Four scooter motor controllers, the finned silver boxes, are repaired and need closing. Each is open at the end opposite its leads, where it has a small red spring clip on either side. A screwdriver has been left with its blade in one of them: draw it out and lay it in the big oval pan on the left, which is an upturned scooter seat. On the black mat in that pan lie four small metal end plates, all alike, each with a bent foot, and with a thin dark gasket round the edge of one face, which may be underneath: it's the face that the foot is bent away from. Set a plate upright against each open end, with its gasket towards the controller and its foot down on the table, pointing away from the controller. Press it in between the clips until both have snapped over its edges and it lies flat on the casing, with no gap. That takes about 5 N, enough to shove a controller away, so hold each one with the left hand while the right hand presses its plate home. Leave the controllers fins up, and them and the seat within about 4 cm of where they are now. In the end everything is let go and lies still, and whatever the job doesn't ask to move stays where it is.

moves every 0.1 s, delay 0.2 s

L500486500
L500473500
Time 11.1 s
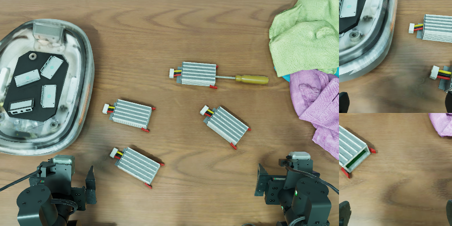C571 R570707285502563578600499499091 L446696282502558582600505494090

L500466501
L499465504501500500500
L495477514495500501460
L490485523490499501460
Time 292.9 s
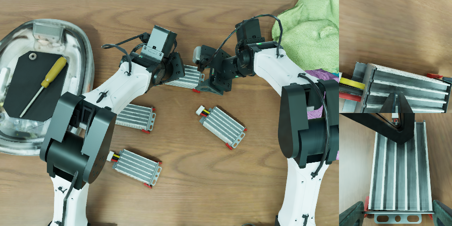C571 R522720350432572511515500599064 L508716355533584543591459511003

R503501499 L511509489496503498500
R503501499 L511508490497503498500
R503501500 L511508490496503498500
R503501500 L510509489496503499500
R503501500 L510509490496503498500
R503501500 L511508490497503498500
R502501500 L510508490497503499500
R502501501 L510509489496503499500
R502501501 L510509489496503499500
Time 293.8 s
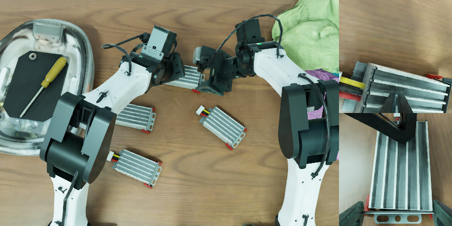C571 R523720350432573510515500599064 L508716355533584542590459511003

R502501501 L510508490497503499500
R502501501 L510508490497503499500
R502501501 L510508490497503499500
L510509490497503499500
L510509490497503499500
L510509490496503499500
L509509489496503499500
L510508490497503499500
L508504496499502498500
L506500501502501498500
L505498502502501498500
L504494504503501498500
L504490504503501498500
L505486504
L505486503502501498500
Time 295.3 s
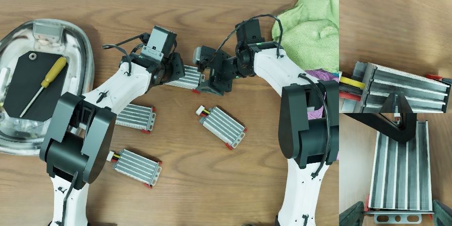C571 R523720350432573510516500599064 L508716355534584543590458510003

L506486504503501498500
L506485505503501498500
L506485505503501498500
L505485505503501498500
L506485505503501498500
L501485504503504498500
L496485502503508498500
L491484498502514499500
L484484496502517499500
L479484495502519500500
L476484495502519500500
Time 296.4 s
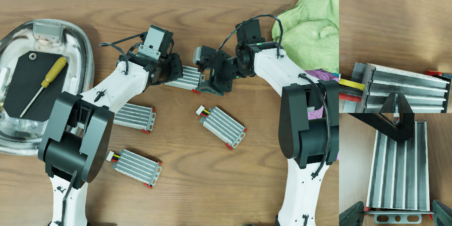C571 R523720350432572510516501599064 L507716354538584539590458503003

R501501502 L479485496503518500500
R501501502 L482483499505517500500
R501501502 L489482501506512500500
R501501502 L499479506508508498500
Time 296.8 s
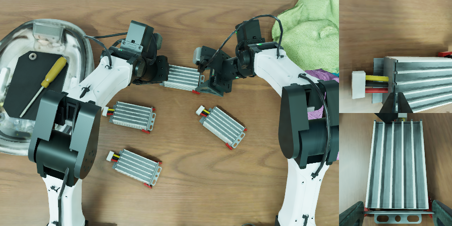C571 R522720349431572510515501599064 L499716351543586528590458490003

R501500502 L506476510509505497500
L506475511508503497500
L506475511508502496500
L506475512507502496500
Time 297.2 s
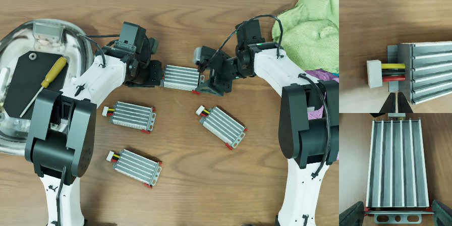C571 R522720349431572510515501599064 L496718348543587523590460484003

L505478511507501496500
L504481512507501497500
L503488511506500498500
L502493509505500498500
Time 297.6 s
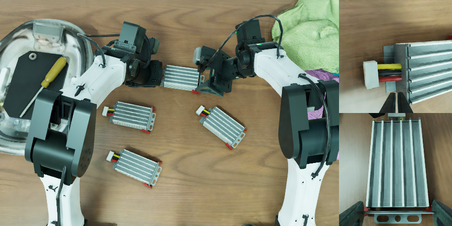C571 R522720349431572510515501599064 L496718348544586524589459482003

L501494508504500499500
L500499504
L500502503
L500505503
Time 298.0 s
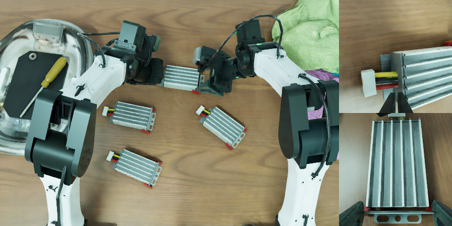C571 R522720349431572510515501599064 L497717350546585526589459480003

L499507501
L499510500
L499512499
L498511499
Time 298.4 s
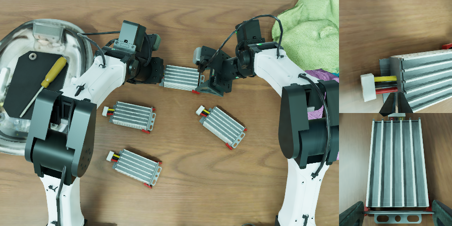C571 R522720349431572510515501599064 L498717351546584528589458479003

L498511498
L498510499
L498510499
L498510499
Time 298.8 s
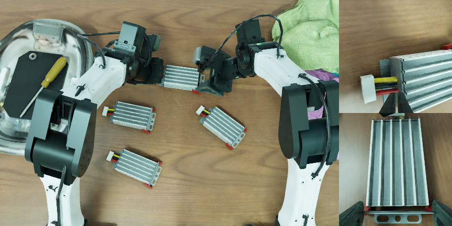C571 R523720350432572510516501599064 L498717351546584529588458479003

L498510499
L498509498
L499506499
L499502501
hold
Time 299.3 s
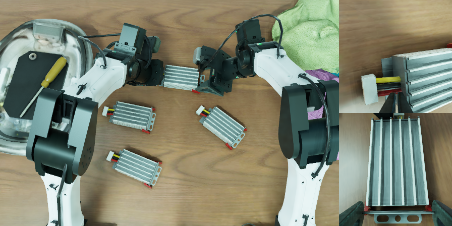C571 R523720350432572510516501599064 L497719351546584528589459479003

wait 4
R500500500500500500490 L502498503
L503497504
R500500499500500502490 L504496507501500500500
R500500499500500504490 L506494509
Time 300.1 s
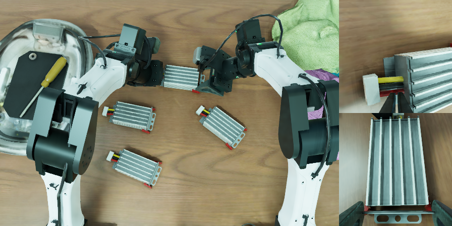C571 R523720350432573510516501599064 L497720351546585527589459480003

R500501498500499506490 L507493508
R499501497500498508490 L508494504
R499501496500498508490 L509495502
R497501493499498509490 L510495502501501500500
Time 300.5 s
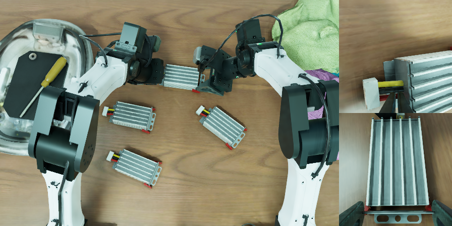C571 R523720350432572511516500599063 L498720352546584528589458479003

R493501492498497509490 L511494502501501499500
R491501491498497508490 L514493501501502498500
R490501491498497508490 L514493501
R489501491498497508490 L517492500501503497500
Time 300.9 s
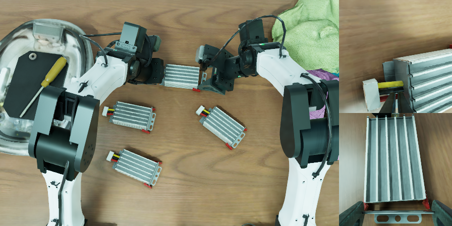C571 R524720351431571513517499599063 L498720352546584528589458479003

R488501491498497508490 L519491499501503497500
R489501490497497508490 L519491499501503497500
R488502490497497508490 L518492499501503497500
R487501489497497508490 L516492500501503497500
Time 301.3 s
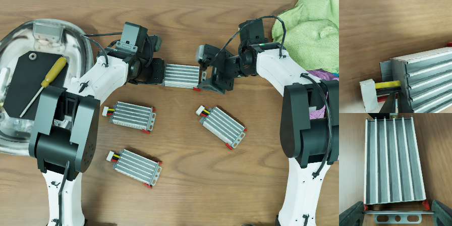C571 R524720352431571514517497599063 L498720352547584527588458479003

R488502489496497508490 L515492500501502497500
R488502488496496508490 L515492500501502497500
R488502488496496508490 L515492500501502497500
R488502488496496508490 L513493500501502497500
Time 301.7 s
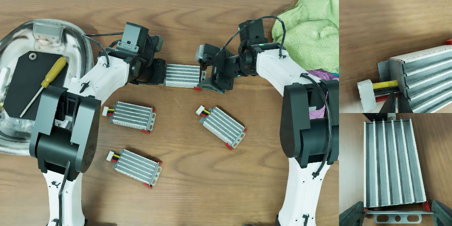C571 R524720352431571514517497598063 L499720352547584527588458478003

R488501488496496508490 L511493500501502497500
R488501488496496507490 L511493500501502498500
R488501489497497507490 L510493499501502498500
R488501489497497506490 L510494498500503498500
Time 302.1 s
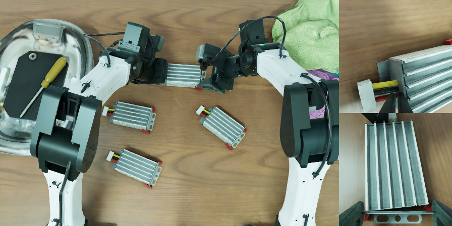C571 R524720352430570514517497598063 L500719352547584528588458479003

R489501489497497505490 L509495497500503497500
R488501489497497504490 L508497497500503497500
R488501489497497504490 L508497496500502497500
R488502489497497503490 L508497496500502497500
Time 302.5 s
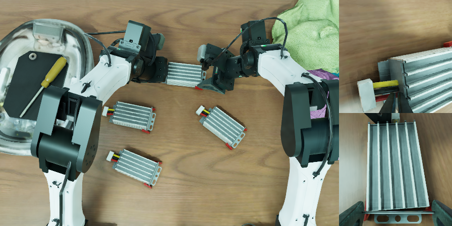C571 R524720352428568514517498598063 L500719353547584528588458478003

R488502489497497503490 L507497496499502498500
R488501489497497503490 L507497496499502498500
R488502489497497503490 L507497497500502498500
R488502489497497503490 L507497497500502498500
R488502489497497503490 L507497497500502498500
R488502489497497503490 L507497497500502498500
R488501489497497503490 L507497496499502498500
R488501489497497503490 L507497497500502498500
R488502489496496503490 L507497497500502498500
R488501489496495503490 L507497497500502498500
R488501491497494503490 L507497497500502498500
R487501491497493503490 L507497497500502498500
R486501493497492502490 L506497497500502498500
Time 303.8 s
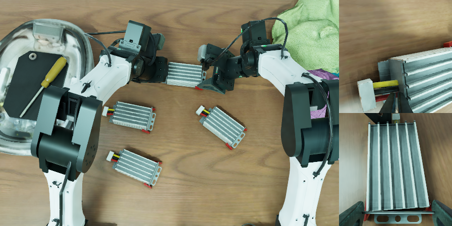C571 R524720352428568514517498599063 L500719353547584528588458478003

R486501493497492502490 L506497497500502498500
R486501494497492502490 L505497497500502498500
R486501494497492503490 L505497497500502498500
R485501494498493503490 L505497498
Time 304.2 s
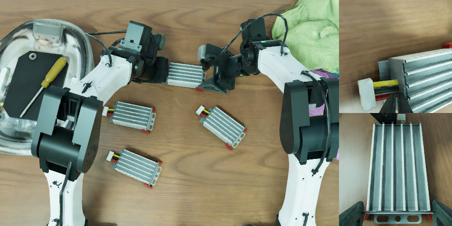C571 R524720352428569509513500599063 L501719353547584528588458478003

R485501494499494503490 L505497498
R485501494499495503490 L505497498
R485501494499495503490 L504497498
R485501494499495503490 L504497498
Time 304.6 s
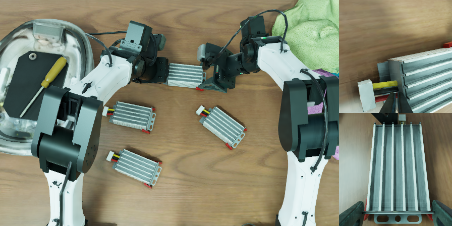C571 R524720352428569507510501599063 L501719353547584528588458478003

R485501494499495503490 L504497498
R485501494499496503490 L504497498
R485501494498496503490 L504497498
R485501494498496503490 L504497498
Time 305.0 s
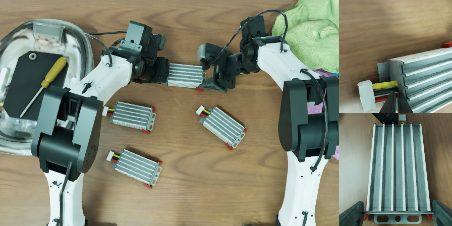C571 R524720352428569506510501599063 L501719352547584528588458478003

R485501494499496503490 L504497498
R485501494498496503490 L504497498
R485501494498496503490 L504497498
R485501494499496503490 L504497498
R485501494499496503490 L504497498
R485501494498496503490 L504497498
R485501493498496503490 L504497498
R485501494499496503490 L504497498
R487501494498496503490 L504497498
R488501494498496503490 L504497498
R493501496499496503490 L506497499
R497501497499497503490 L509498500
R501501499499497502490 L512498501
R505500500 L516498503
R507501501499499501490 L517499504
R508500502 L517500504500500499500
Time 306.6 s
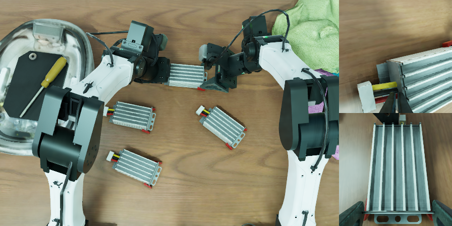C571 R526720352427569506509501600063 L502718353547584528588458477003

R507501502 L516500504
R508500502500499500490 L516500504500499500500
R508500503 L515501505
R508500503 L514501505
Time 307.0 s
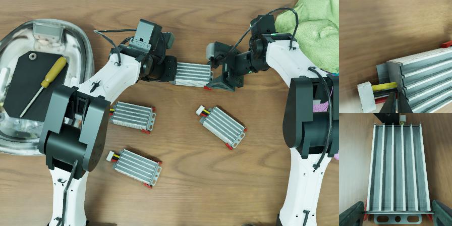C571 R530720353427568506510502600063 L507718354548583528587458476003

R507500503500499499490 L511501504501499501500
R505500503 L507501503
R502500503 L504502502
R500500503 L502501503
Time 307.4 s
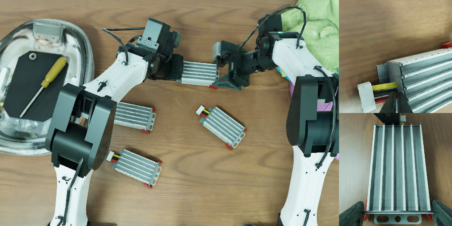C571 R534720353428569506510502599063 L511718355548583528587458476003

R499500502 L501502503
R498500502 L501501503
R498500502 L500501503
R498500502 L500501502
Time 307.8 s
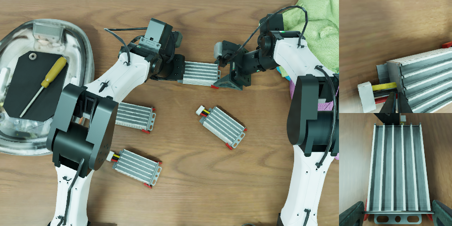C571 R535720353428569506510502600063 L512718355547583528588458476003

R498500501500500500521 L500501502
R497500501501500500521 L499501501
R498500501501500500514 L499502501
R500496502 L486506504499497503500
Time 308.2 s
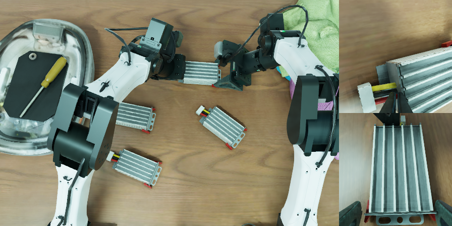C571 R535720353428569506510502599069 L512718355547583528588458477003

R504492504 L475508509500494505500
R504492504 L477508508500494505500
R504493503 L479508507500495505500
R504493502 L484507504500496504500
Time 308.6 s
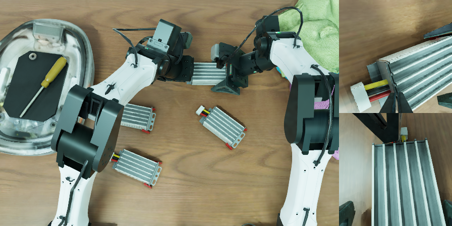C571 R533722353428569504508504600083 L518717353552581526585455472003

R505493502501501499500 L490507500499498503500
R505492501 L495506497
R508491502502500496500 L497506496
R511490502502500494500 L498505496
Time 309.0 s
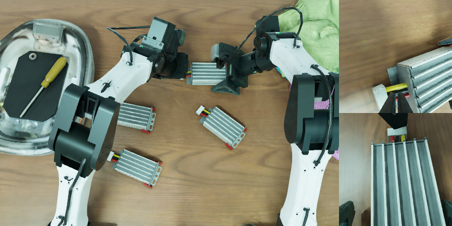C571 R533723353428569504509503600083 L514717356549582529587457475003

R513489503503500493500 L499504497
R514489505504500493500 L500502498
R513489507504500493500 L500502499
R512489507504500494500
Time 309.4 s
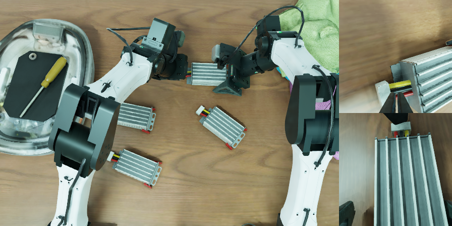C571 R535722351431572503510505599083 L514718355548583529587458476003

R512488508504499494500
R510488509505499495500
R509489510506499496500
R507489509506499497500
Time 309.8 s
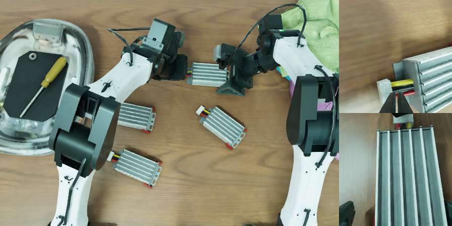C571 R537722351434575502510506599083 L514719355548583528587458476003

R506489509505500497500
R506490509505500497500
R506490509505500498500
R504490508504499499500
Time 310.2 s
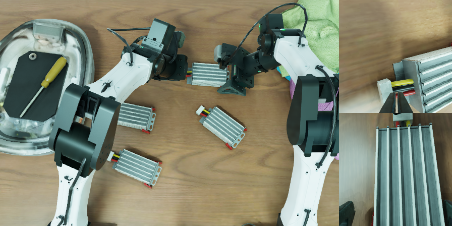C571 R538722351435576502510506599083 L514719355548583528587458476003

R502492506503499500500
R499495503
hold
hold
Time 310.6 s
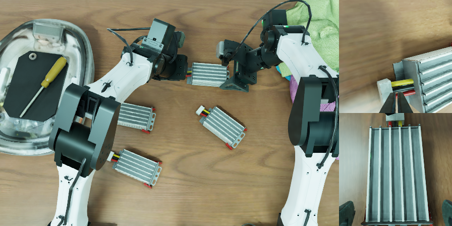C571 R540720353436577505510502599083 L514719355548583528587458476003

hold
R501497499 L500495500
R503494499 L500490500
R508484499 L501477501
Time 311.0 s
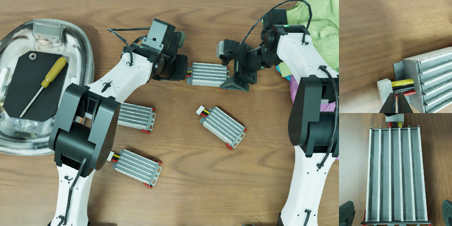C571 R540719353436577505510502600083 L514719354548583528587458476003

R513476500 L503463504
R516469502 L505453509505500498500
R517467503504500500500 L507446514508500497500
R512476503503500500500 L507451513509500496500
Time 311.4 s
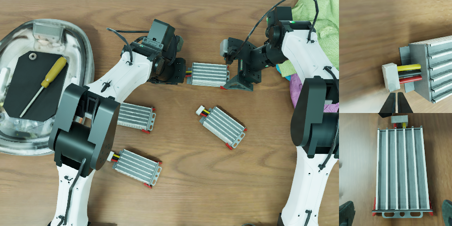C571 R542714352436577503510504599083 L512719351545587522589459479003

R508485502 L507457512510500496500
R505492501 L506461511509500496500
R504495499 L506464511509500496500
R503496500 L506465511508500496500
